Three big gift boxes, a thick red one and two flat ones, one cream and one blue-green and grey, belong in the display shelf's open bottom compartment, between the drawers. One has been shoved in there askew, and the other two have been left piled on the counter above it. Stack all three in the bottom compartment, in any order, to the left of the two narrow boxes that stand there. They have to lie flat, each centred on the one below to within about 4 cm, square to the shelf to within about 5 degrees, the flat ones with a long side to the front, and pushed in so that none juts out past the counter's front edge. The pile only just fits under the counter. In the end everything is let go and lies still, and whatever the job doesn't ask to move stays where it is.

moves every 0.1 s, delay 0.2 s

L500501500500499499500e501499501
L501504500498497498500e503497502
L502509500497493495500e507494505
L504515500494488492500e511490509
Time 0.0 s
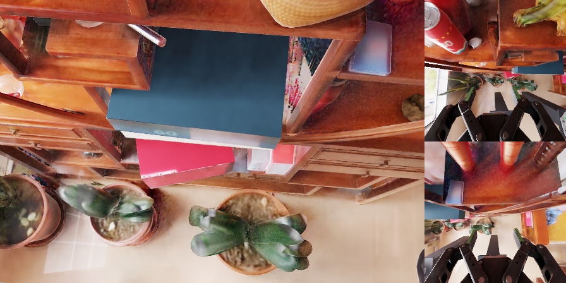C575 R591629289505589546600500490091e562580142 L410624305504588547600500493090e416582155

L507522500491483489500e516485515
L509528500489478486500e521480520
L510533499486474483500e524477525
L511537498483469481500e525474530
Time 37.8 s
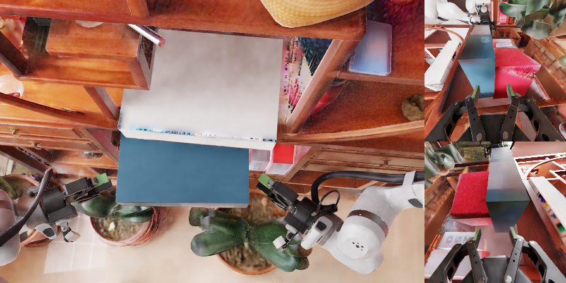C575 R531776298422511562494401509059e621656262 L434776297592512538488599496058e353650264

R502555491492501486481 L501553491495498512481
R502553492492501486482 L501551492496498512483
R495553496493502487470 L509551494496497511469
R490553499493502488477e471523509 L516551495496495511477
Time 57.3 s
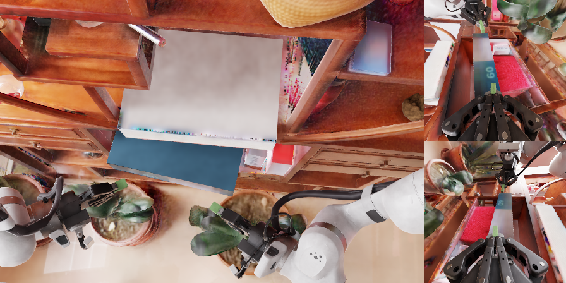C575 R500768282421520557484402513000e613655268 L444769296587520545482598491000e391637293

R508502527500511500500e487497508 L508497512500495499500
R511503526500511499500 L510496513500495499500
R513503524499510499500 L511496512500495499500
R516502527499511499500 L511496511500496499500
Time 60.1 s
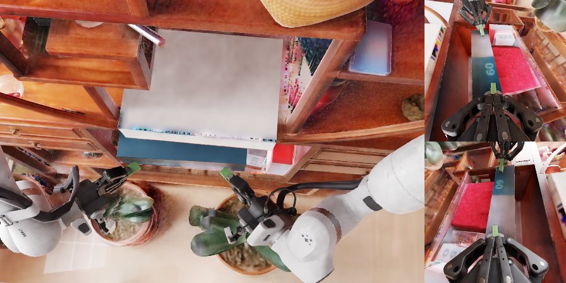C575 R508769304437521575487402516000e602649275 L452769307581520556483598489000e392637294

R500500497 L499499498
R499500497 L500499498
R499499497 L501499498
R499499497 L501499498
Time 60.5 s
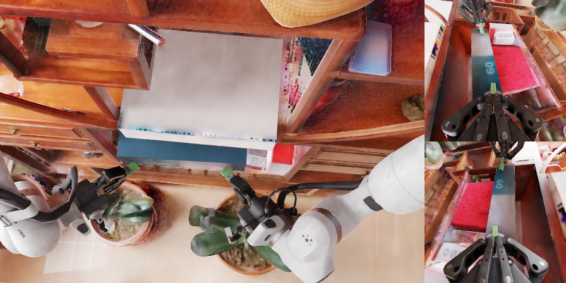C575 R509769304438521575487402517000e602649275 L451768307580520557483598489000e391637293

R499499497 L501499498
R499499497 L501499497
R499499498 L502499498
R499499498 L502499498
R498499498 L502500498
R498500498 L502500498
R498500498 L502500498
R498500499 L502500498
R498500499 L502500498
R498500499 L502500498
R503486483502493502514 L504487482501507498514
R508472466504486504511 L506473467503513496511
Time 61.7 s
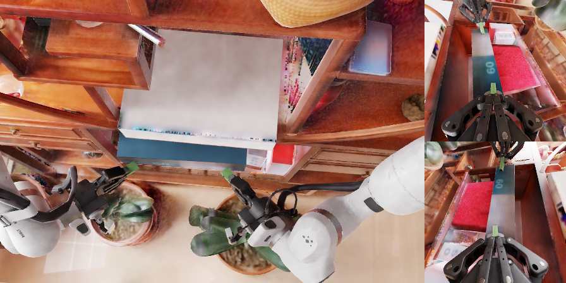C575 R509769303438521575487402517000e603648275 L451768307580520557483598489000e391636293

R515457459505482505522 L506458461503515494524
R523447460505482506513 L505449464504514494514
R528436475504486506529 L505439479504510494530
R529428487503489506519 L506433491503506494522
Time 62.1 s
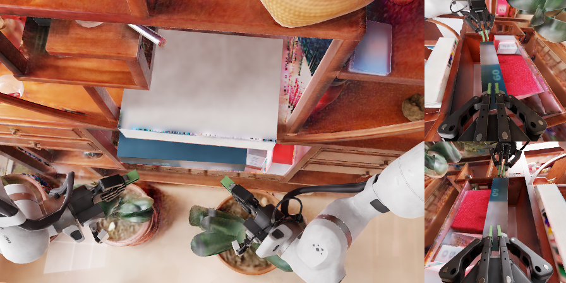C575 R511759292427514566489401509025e606641274 L453758296589513544488599495023e391630293

R529424495503491506535 L507428500503504494535
R529422497503491506527 L507425502503502494530e502436485
R529422497502491506535 L506425503502502494539e502434481
R530423497502492506525 L505424504501501494529
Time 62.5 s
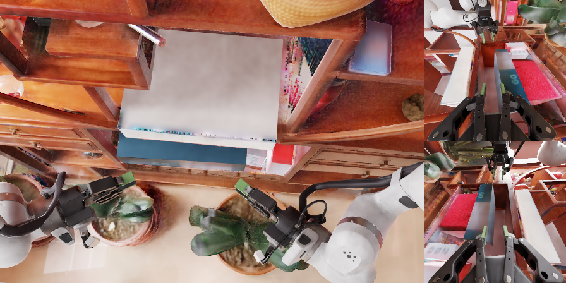C575 R518739291421506562495400504058e610624270 L455739295591506540494600500053e392616290

R528429500502493505528 L505430508500500494532
R525435503501494504518 L504435512500499494524
R517453513500496502509 L504452521500498496514
R510468521500499501500 L504468528499496497505
